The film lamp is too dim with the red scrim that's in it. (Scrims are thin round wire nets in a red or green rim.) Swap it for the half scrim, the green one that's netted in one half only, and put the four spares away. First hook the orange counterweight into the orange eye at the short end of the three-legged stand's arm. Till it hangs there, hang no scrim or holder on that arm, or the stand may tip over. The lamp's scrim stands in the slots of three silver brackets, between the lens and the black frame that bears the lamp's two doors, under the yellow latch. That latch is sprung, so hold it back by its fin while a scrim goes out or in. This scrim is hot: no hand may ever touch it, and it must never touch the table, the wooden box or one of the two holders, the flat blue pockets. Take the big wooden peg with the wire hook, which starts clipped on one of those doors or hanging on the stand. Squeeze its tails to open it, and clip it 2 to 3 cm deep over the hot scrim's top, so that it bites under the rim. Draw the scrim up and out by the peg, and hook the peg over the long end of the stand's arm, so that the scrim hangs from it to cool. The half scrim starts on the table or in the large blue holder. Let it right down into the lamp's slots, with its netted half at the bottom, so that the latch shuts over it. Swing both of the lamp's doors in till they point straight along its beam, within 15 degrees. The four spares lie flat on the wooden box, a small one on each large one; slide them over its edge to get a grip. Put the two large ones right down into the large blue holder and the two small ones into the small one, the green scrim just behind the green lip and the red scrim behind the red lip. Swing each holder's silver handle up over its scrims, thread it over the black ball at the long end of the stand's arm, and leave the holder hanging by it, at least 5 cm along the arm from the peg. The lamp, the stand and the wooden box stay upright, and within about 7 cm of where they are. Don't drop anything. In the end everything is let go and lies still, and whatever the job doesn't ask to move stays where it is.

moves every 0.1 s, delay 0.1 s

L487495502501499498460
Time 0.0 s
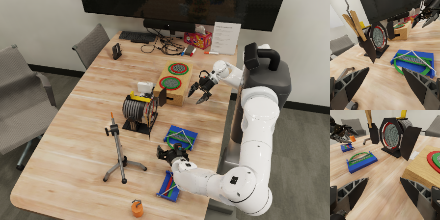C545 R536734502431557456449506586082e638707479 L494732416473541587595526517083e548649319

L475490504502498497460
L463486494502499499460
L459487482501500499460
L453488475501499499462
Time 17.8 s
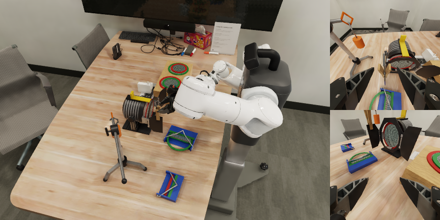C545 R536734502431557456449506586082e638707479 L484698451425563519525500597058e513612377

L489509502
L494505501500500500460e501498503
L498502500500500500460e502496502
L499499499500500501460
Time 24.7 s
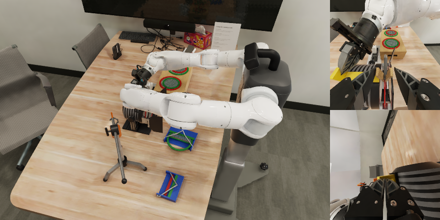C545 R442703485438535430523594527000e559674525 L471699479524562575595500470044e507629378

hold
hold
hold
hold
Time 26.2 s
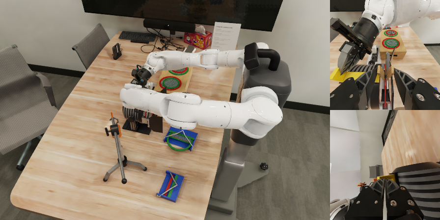C545 R442703485438535430523594527000e559674525 L471699479524562575595500470036e507629379

L500500500500500500495
L500500500500500500495
L500500500500500500509
hold
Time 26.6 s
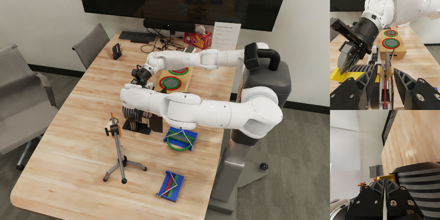C545 R442703485438535430523594527000e559674525 L471699479524562575595499470036e507629379

hold
hold
L500494500
L500488500
L500478501
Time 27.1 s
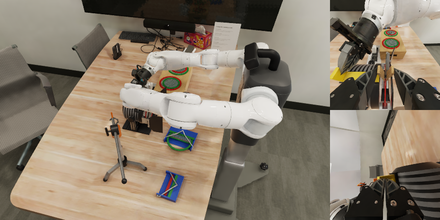C545 R442703485438535430523594527000e559674525 L471699479524563574595499470036e507628378

L500473500
L500468500
L500467501
L500466501
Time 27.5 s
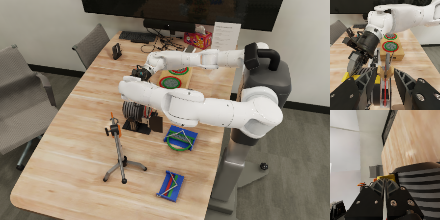C545 R442703485438535430523594527000e559674525 L471688479524563574595499470036e509623377

L499466500
L498463500
L498460501
L499458501
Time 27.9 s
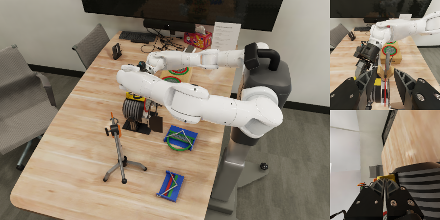C545 R442703485438535430523594527000e559674525 L471674479524563574595499470036e511617377

L500458501
L499457501
L499457501
L499474502
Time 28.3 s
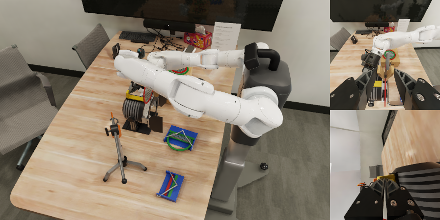C545 R442703485438535430523594527000e559674525 L471658479524563574595499470036e513612377

L499491502
hold
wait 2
R508500497 L495499485501492500500
R517500495 L489500471501484499500
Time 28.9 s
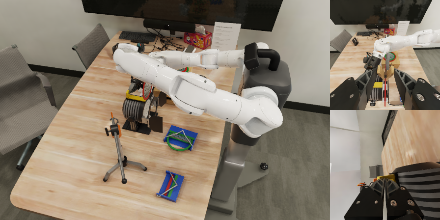C545 R442703485438535430523594527000e560674526 L470653478522562575596500472036e515610376

R523500495 L490501458502481499500
R523497497 L494504456502481499500
R524490510500499500528 L498506453502481499500
R525486520501499501528 L501508453502481499500
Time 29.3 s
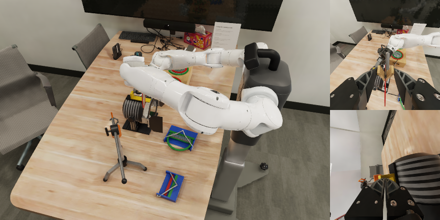C545 R450701486437535430523594526005e569675532 L465654462500561580600499500036e522609356

R532494530507498510518 L504510453502482499500
R539503532511496518500 L506511453502483499500
R542509523513493518500 L508512454502484499500
R541507511514490517500 L510513455502484499500
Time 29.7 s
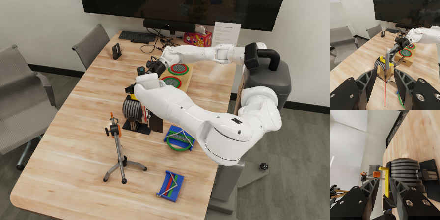C545 R464698499433531432504592538027e584673541 L465659442479559578596499527036e533616335

R541505499516486516500e529485513 L511514455503484499500
R541505493517484515500e525482512 L512515456503485499500e535552465
R540504482519481515500 L512515456502486500500
R540505476521479514500 L512514458502486500500
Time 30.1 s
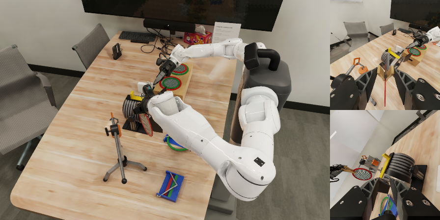C545 R480699499440532427472577557027e595668546 L468666422462559571587497549036e547634320

R537505468521477513500 L512514458502486500500
R532503466521476512500 L512514458502486500500
R529504462521476511500 L510513458503485500500
R525506462522476510500 L510514458503485500500e544537503
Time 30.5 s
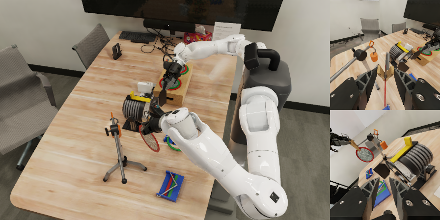C545 R493701488456545422443553563027e598664547 L472672405450559563576496565036e561657315

R522508460522476510500 L509516457502486500500e546523504
R519509459522476510500 L508516454500485500500
R517512459522475508500 L508517454500484499500
R514513459522475508500 L507516455500484500500e541505507
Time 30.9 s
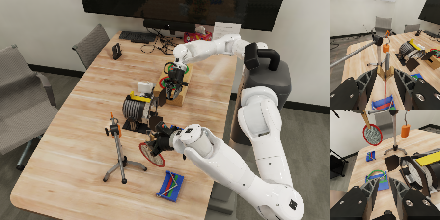C545 R503705471477568431414519548027e589662546 L476680385436559550558494581036e580671318

R510517460522476508500 L504516454500484500500e537498506
R508520461522476508500 L502516453499483499500
R504524463522475507500 L498515453499482499500
R501528465523476506500 L496514454500482499500e517491501
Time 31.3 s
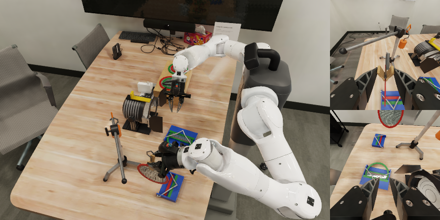C545 R506713455490586450401498516027e570661539 L476687365427560533537494593036e594672320

R495534469523477505500 L491513454499480498500e508483496
R492537471522477504500 L487512453497479498500
R488540477520479502500e458496447 L480507459498480499500
R486541481518481501500e466502445 L476506462499480499500e475483488
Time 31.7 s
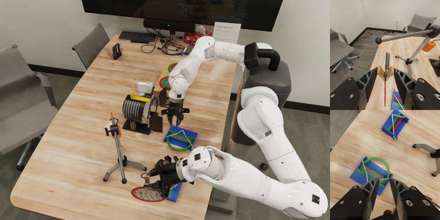C545 R504727442497598478403492479027e548656521 L472692345422562508507496600036e595668319

R485541486516485500500 L472501469498482499500e468477485
R485539489514487499500 L472501473497483498500
R490522495508494499500 L473498480498486499500
R497507499 L477497485498489499500
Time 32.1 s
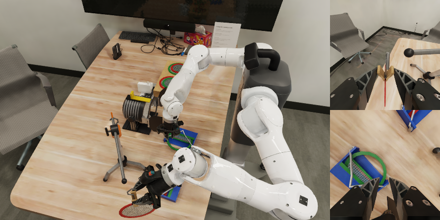C545 R498743436500600499410499457027e537657501 L461693332424563485480498598036e583662315

L487497492498494500500
L495499499
hold
hold
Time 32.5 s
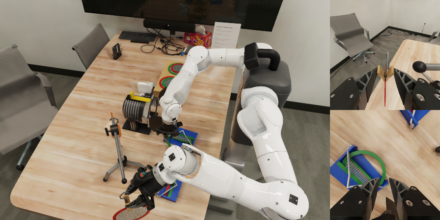C545 R497743436500600500410500457027e537657499 L456693329426563479473500596036e576659314

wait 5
L499500505
L499500511
L498501515
L498501515
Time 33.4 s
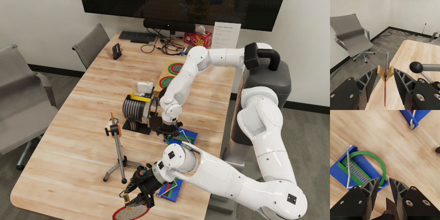C545 R498744436500600500410500457027e537657499 L456693331426563478472500596036e575658314

L499502515
L498502516
L498501516
L498501516
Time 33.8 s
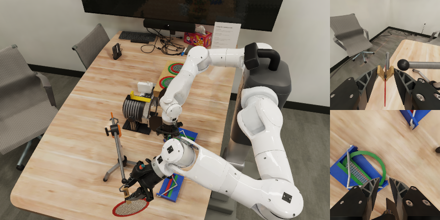C545 R498744436500600500410500457027e537657499 L455693337426563478472500596036e571656314

L497501517
L496501518
L495500519
L495500520
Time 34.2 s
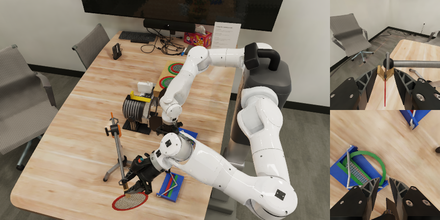C545 R498744436500600500410500457027e537657499 L453694343426563478471500596036e565653314

L494500526
L492500532
L491500534
L491501533
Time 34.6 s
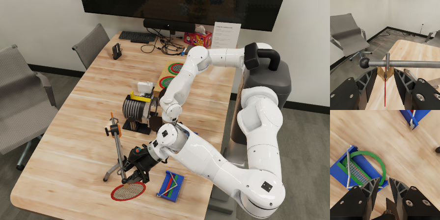C545 R498744436500600500410500457027e537657499 L450693354425563478472499596036e556647316

L491502532
L491501532
L491501532
L491501532
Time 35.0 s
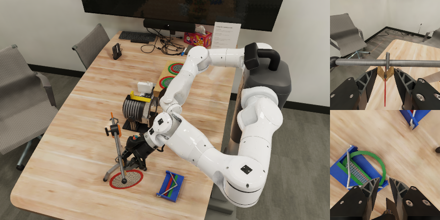C545 R498744436500600500410500457027e537657499 L447693367425563478472500596036e542638322

L490500532
L490500532
L492502526
L495505519
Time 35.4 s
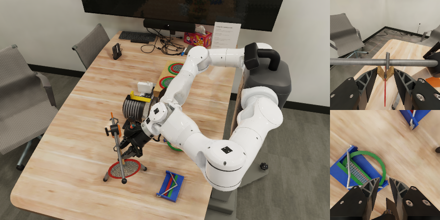C545 R498744436500600500410500457027e537657499 L443694380425563478472500596036e531633330

L497508511
L498509508
L499506504
L500502502
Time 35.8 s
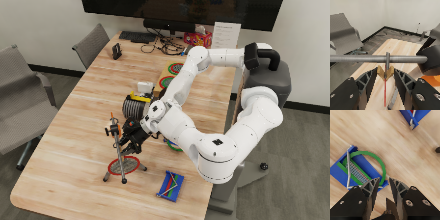C545 R498744436500600500410500457027e537657499 L442696384425563478472500596036e527631334

hold
hold
R499509504500504500500 L500501500501500499514
R498517507500509501500 L500501500501500499513
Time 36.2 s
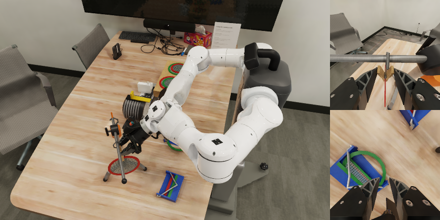C545 R497744436500600500409500458027e537658499 L442696385425563478472500596039e527631334

R499520507500507500500 L509494502500500500508
R499519504 L518486505
R499517502 L521482508
R500514501 L521482508
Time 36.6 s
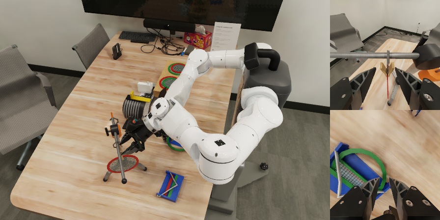C545 R497752438500600500407500464027e538662499 L446693385426563478472500596048e528631333

R500508501 L521482508e507488498
R500502500 L521481508e507486499
L513490504
L504498502
